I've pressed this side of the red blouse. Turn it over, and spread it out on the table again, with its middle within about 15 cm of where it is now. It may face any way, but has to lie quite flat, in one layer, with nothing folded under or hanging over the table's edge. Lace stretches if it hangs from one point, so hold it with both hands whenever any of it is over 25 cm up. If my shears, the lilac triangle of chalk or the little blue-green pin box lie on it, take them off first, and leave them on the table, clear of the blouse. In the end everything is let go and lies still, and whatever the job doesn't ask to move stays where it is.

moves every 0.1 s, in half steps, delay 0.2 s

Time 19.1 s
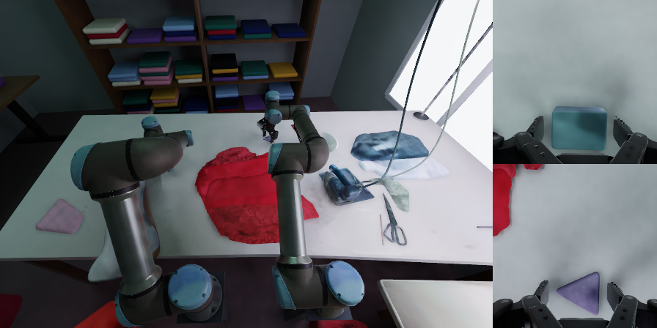C549 R533727498500600500441500580073 L387727440500600500494500400084

R501462502 L498462501
R501464502 L498462501
R500462500 L498460501
R501464502 L501460502
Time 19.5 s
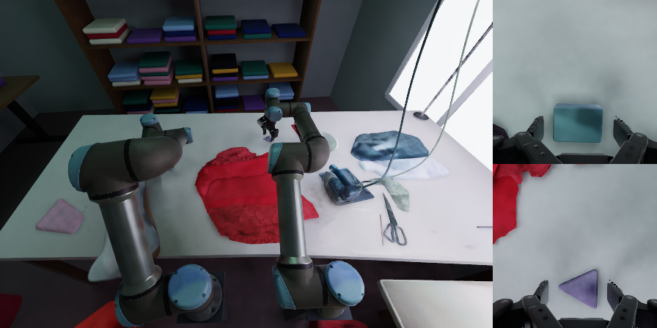C549 R533721498500600500441500580073 L387721439501600500494500400084

R500466500 L500466500
R497470499500500500487 L508474504500502500476
R494474495500500500487 L514480504500502500476
R494476495500500500487 L519482507500500500477
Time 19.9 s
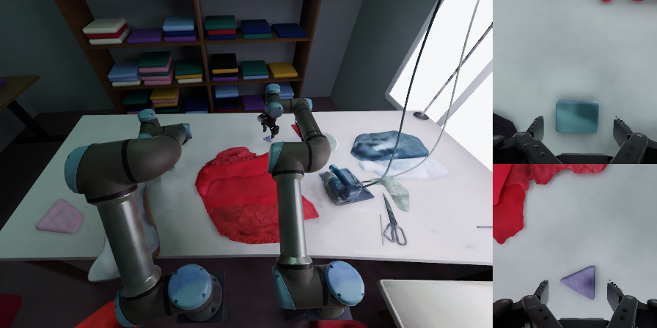C549 R533716498500600500441500580073 L387716439501600500494500400083

R492478494 L518484505502500499493
R494480495 L518488505
R492480496 L516488505
R494484495 L514490504
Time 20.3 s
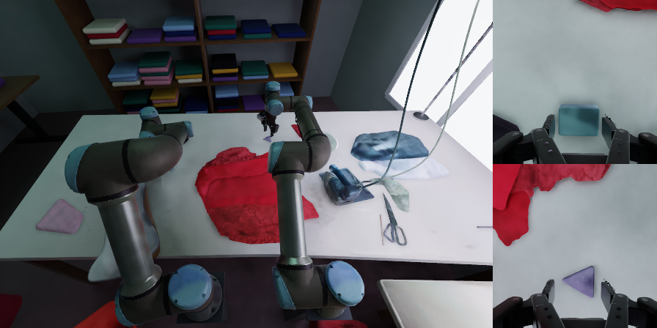C549 R533712497500600499441501580059 L390714440501600500494500400060

R494484495 L513490502
R496486495 L511490503
R495488497 L511490503
R495488497 L509490501
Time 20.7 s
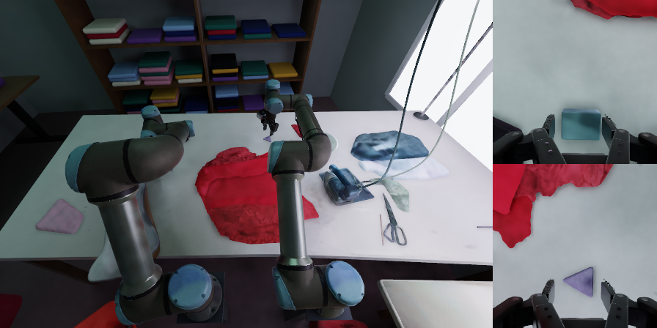C549 R532710496500600500441501580059 L392713441501600500493500400060

R495490497 L509490503
R497490497 L509490503
R497490499 L509492503
R497492499 L507492502
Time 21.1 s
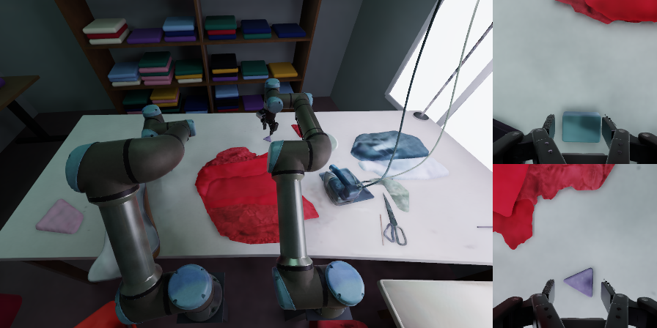C549 R531708496500600500441501580059 L393712441501600500493500400060

R497492499 L507492502
R497494497 L507492502
R496492499 L507492502
R496492499 L505494503
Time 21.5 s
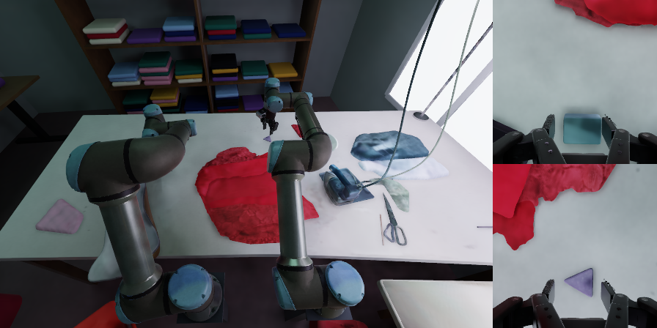C549 R531707496500600499441501580059 L395711441501600500493500400060

R497492499 L507492502
R497494499 L507492502
R497492499 L507492502
R497492499 L507494502
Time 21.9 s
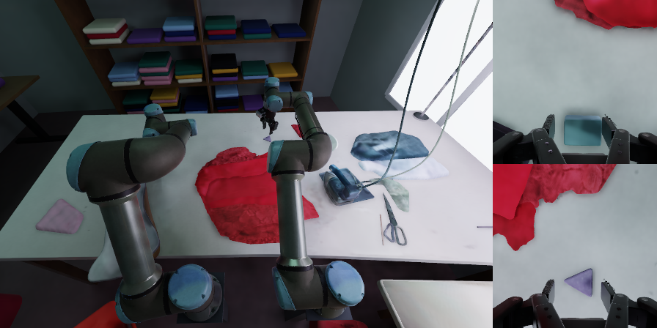C549 R531706495500600500441501580059 L395711442501600500493500400060

R497494497 L507494502
R497494497 L504494501
R497494499 L502496499
L502496499
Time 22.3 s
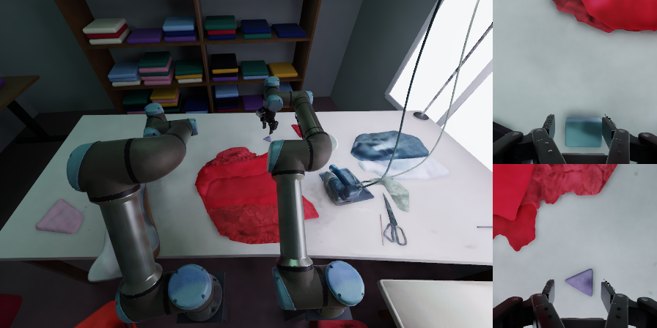C549 R531705495500600500441501580059 L396710442501600500493500400060

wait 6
R502498499
R509496495500506500500
R520492490500514500500
R534490481500522500500
R546486473500528500500
